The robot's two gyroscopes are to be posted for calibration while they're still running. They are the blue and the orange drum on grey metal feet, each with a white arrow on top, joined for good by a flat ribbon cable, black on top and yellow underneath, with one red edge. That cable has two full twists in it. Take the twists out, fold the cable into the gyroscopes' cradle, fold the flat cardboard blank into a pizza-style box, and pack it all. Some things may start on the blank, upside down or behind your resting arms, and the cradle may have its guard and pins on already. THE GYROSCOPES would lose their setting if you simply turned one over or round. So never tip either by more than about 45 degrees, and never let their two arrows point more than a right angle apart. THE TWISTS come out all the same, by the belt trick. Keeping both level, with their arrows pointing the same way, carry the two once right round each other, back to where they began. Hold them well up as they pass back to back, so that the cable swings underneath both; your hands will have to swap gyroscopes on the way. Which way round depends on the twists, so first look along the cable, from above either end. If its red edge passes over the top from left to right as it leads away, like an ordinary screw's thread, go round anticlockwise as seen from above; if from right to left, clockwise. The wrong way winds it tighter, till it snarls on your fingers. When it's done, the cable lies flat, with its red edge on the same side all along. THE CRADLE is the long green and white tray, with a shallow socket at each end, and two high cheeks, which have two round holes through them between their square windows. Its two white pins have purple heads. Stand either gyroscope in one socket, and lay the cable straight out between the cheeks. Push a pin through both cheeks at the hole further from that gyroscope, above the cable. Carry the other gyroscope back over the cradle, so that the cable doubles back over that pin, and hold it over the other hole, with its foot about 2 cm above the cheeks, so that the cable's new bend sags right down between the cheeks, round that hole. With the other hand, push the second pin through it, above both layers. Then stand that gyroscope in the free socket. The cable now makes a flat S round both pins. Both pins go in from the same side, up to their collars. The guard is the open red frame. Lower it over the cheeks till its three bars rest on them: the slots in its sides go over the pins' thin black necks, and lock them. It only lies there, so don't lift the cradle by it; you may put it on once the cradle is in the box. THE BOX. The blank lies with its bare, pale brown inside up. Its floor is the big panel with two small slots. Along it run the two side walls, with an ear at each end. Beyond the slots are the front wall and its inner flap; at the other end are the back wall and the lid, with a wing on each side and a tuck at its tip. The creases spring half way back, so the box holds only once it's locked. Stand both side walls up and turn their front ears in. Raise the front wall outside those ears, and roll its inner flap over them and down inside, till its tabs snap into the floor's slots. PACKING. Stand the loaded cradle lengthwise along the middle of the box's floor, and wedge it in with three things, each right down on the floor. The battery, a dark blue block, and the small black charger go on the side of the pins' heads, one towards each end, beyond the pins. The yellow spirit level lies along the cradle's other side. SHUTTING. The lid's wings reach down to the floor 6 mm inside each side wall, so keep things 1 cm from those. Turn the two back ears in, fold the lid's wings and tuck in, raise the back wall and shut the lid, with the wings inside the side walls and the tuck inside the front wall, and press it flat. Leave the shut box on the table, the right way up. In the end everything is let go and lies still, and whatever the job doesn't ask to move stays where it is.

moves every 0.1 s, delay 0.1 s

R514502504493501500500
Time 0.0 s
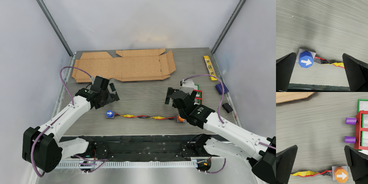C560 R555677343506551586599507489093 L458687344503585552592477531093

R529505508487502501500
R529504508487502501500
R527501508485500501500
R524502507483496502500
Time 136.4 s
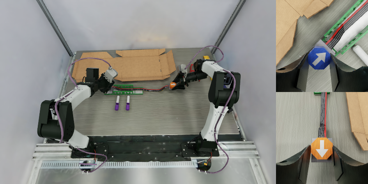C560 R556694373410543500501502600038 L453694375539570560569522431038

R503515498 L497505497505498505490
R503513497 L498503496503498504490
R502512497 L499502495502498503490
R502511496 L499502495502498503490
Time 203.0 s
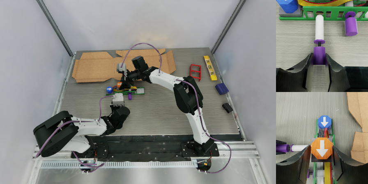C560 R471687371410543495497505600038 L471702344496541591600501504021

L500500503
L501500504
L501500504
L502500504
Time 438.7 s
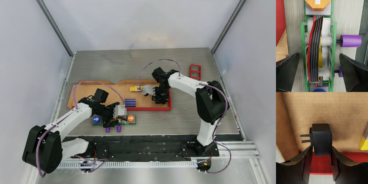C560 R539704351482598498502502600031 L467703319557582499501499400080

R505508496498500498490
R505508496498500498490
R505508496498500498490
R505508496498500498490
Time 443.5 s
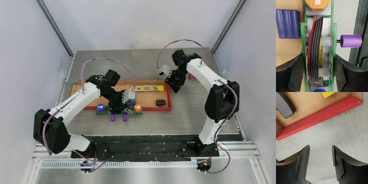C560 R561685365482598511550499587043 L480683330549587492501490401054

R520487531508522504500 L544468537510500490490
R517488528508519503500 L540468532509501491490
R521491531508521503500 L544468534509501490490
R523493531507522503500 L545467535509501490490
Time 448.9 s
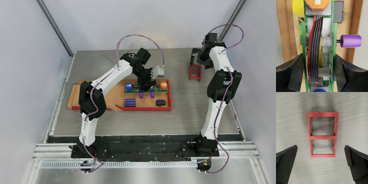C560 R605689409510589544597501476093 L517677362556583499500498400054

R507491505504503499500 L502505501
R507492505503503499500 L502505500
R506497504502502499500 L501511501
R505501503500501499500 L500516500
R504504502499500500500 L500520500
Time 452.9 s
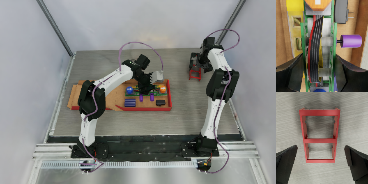C560 R606699407509592538597499477093 L517688362557582499500499400054

R500511504 L501514501
R499510504 L501512500
R499509504 L501512500
R499511502 L501512500
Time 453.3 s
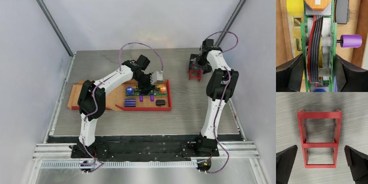C560 R606701408509592539597500477093 L517689362557582499499499400054

R499513501 L501512500
R499510502 L501512500
R499509502 L501512500
R499508502 L501512500
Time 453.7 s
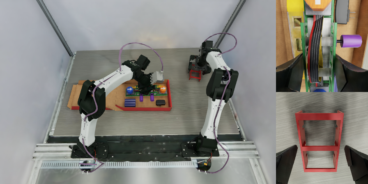C560 R606704408510592539597500477093 L517689362557582499499500400054

R499508501 L501512500
R499507500 L500511499
R499506500 L500510499
R499506500 L500506499
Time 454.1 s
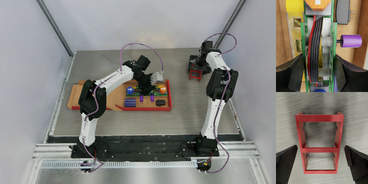C560 R606704408510591539597500477093 L517690362557582498499499400054

R499505500 L500505499
R499505500 L499504499
R499505500 L500505499
R499505500 L500505499
R499505500 L499505499
R499505500 L499505499
R499504500 L499505499
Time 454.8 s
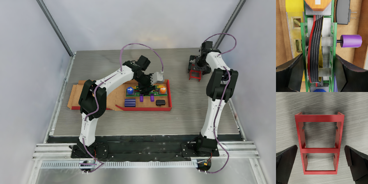C560 R606705408510591539597500477093 L518690362557582498499499400054

R499503500 L499505499
R499502500 L500505499
L499504499
L499504499
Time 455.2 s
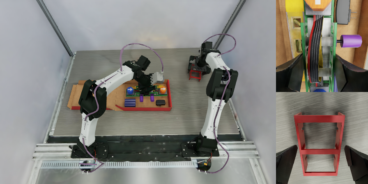C560 R606706408510591539597500477093 L517691362556583498499499400054

L499503499
L500502499
L500502499
L499507498
L499513498
L499517497
L499519497
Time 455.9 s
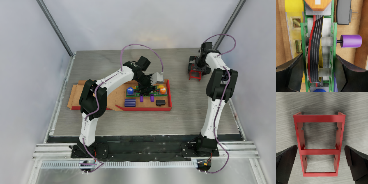C560 R606706408510591539597500477093 L517693362556582498499499400054

L499514498
L500512499
L501511500
L500512499
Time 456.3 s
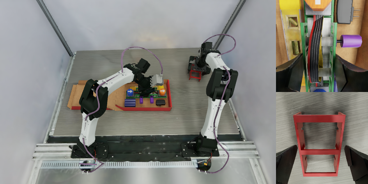C560 R606706408510591539597500477093 L517696362556583498499499400054

L500513499
L499515498
L499515498
L499512498
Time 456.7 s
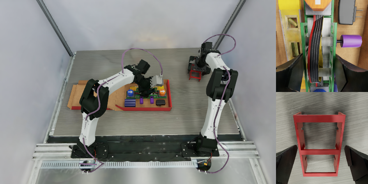C560 R606706408510591539597500477093 L517699362557582498499499400054

L499509498
L499506498
L499505498
L499505498
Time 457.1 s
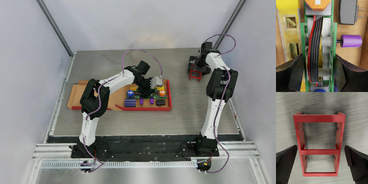C560 R606706408510591539597500477093 L518700362557582498499499400054

L498504497
L498504497
L498504497
L498504497
L498504497
L498504497
L498504496
L498503497
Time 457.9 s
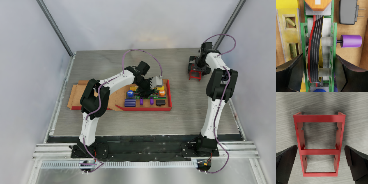C560 R606706408510591539597500477093 L517701362556583498499498400054

L499501498
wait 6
L500501500
L501503500
L501505500
L501507500
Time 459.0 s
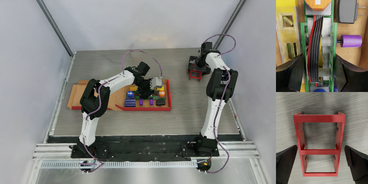C560 R606706408510591539597500477093 L517701361556583498499498400054

L501506500
L500505500
L500505500
L500505500
L500505500
L500505500
L500505500
L500505500
L500505500
L500505500
R500499500500499500460 L500504500500500500515
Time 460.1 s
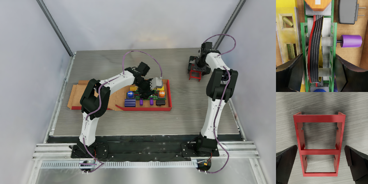C560 R606706408510591539597500477093 L517702361556583498499498400054

R500499500500499500460 L500504500500499500515
R500499500500500500460 L500504501500499500514
R500499500500500500460 L494507497498499503500
R500499500500500500460 L489509494497498506500
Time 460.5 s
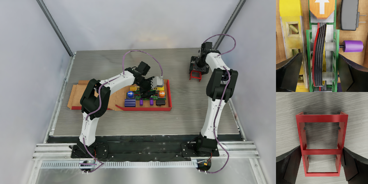C560 R606706408509591539597500477071 L521700363561579499497501400067

R500499500500500500460 L487510494497498507500
L487511494497498507500
L486511494497498507500
L486511494497498507500
L486496494497498507500
L486481494497498507500
L486474494497498507500
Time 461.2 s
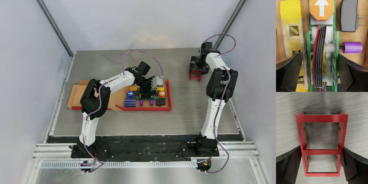C560 R606706408509591539597500477071 L521699363561579499497501400067

L485462495497497507500
L482456495497496507500
L480463494496495508500
R500484500 L471472494494491510500
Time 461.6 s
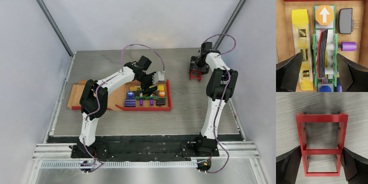C560 R606706408509592539597500477071 L523684365564577502497505400068

R500469500 L463484496492486511500
R500469501 L463495496491486512500
R500460502 L461499500492483512490
R499459498 L458500506493480512490
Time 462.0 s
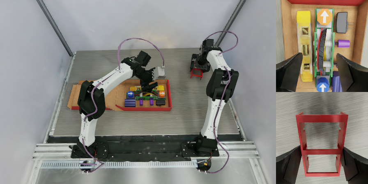C560 R606699409509591540597500477071 L521681364563578502502500400065

R498455496499499500490 L455500509494479512493
R490457492499494500490 L450500512494475513494
R482467485497490500490 L445503513493471513494
R471484476495483500490 L442505514492468514489
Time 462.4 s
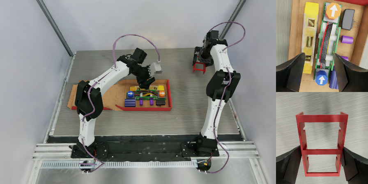C560 R606686409509590542598500479071 L514678369561578510519498402054

R461484475497477500490 L441508513491467514493
R453481475500473500490 L441510514491467514490
R452477480504471500490 L441512513490467514494
R467477490506478500490 L451512506492474513495
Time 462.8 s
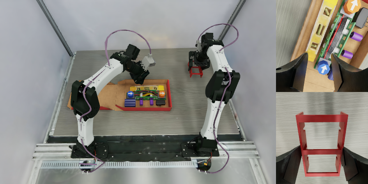C560 R594686400499594535600501500071 L504677375555581521543494410042

R469481492507478500490 L450510505492474513493
R467485491507477500490 L449509506492473513493
R473489491505481500490 L454508503492477512495
R467485490506478501490 L450507505492474513493
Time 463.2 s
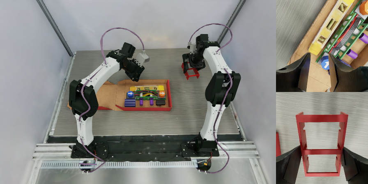C560 R585686395492594534598501520071 L497678380549583528559492420035

R462483491507476501490 L447506507492472513494
R471485491506481501490 L455505504493477512500
R467485489505479501490 L452503507493475512494
R464485488506477501490 L450505508492473512494
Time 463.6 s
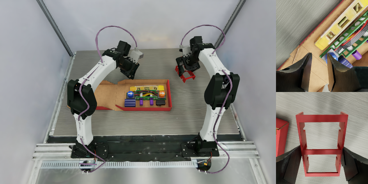C560 R575684392484593533592501539071 L490676384542584534573491433026

R472488490505481501490 L455506505492477512495
R466487487505479502490 L451510506491474513493
R463486487505477502490 L449515506489472513493
R472488489504481502490 L455518502489477513500
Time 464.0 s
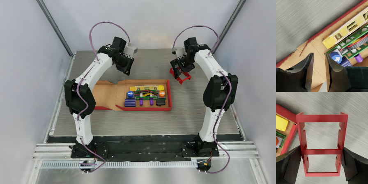C560 R567684388479593531584502554071 L484673387536584540583491445018

R466488486504479502490 L452520504488474513494
R464488482503477502490 L449521504487473513494
R472489484503481502490 L455520502488477513500
R466488481503478502490 L451520503488475513495
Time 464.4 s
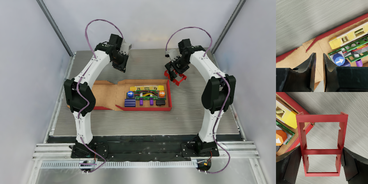C560 R557684385473592527572501569071 L477672392528586543591490461013

R464489479502477502490 L448519502487472513500
R473490482502482502490 L455519500488477513500
R467490479501479502490 L451519501487474513494
R465490477501477502490 L448520500486472513494
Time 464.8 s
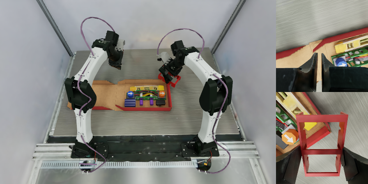C560 R548683381468592522559501581071 L470672396520587544597490477002

R473489481501481502490 L454519497487477513500
R467489478501479502490 L460521491487482513500
R465488478501477502490 L467522484487488512500
R473488483502481502490 L473519485489491512500
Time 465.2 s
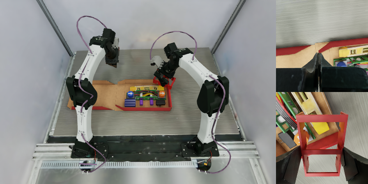C560 R540684376465592515543501590071 L465672399513589544599490491000

R467487481502479503490 L474519487490492511500
R464488481501477503490 L475518488490493511500
R472488485501482503490 L475518488491493511500
R467492483501480503490 L475518488491493511500
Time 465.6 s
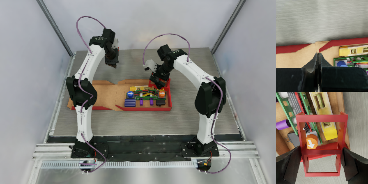C560 R531681371462592510525500597071 L464672399512589543599490492000

R468500482499481502490 L476518488491493511500
R475502485498485501490 L475518488491493511500
R474506486498487502490 L476518488491493511500
R477510487498491502490 L476518488491493512500
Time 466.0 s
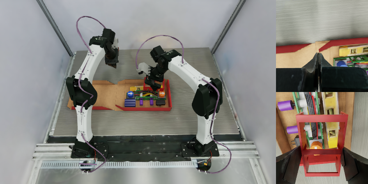C560 R523681367460592505510499599071 L465672399512589543599490492000

R479512488498493501490 L476518488491494512500
R483512490498494501490 L475518488491493512500
R485514491497496501490 L475518488491494511500
R489516493497497501490 L475518489491494511500
